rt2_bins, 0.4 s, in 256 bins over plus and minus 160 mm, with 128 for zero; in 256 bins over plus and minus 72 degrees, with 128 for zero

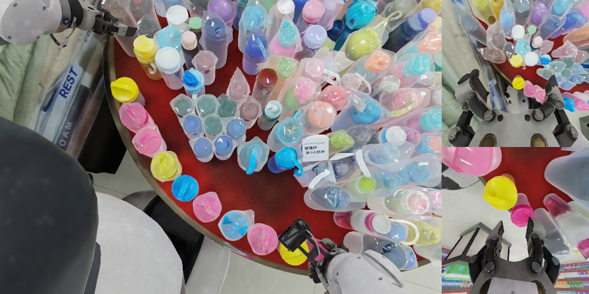R 175 -411 183, 1 -1 -100, 93 -38 1, 49. L 457 245 353, 56 -8 -82, -15 -99 -1, 121. Camera 203 -135 944, 15 7 -99, 42 -91 0

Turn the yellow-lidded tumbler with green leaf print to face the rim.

0 121 156 125 134 128 212 149 128 128 128 128 128 128 0
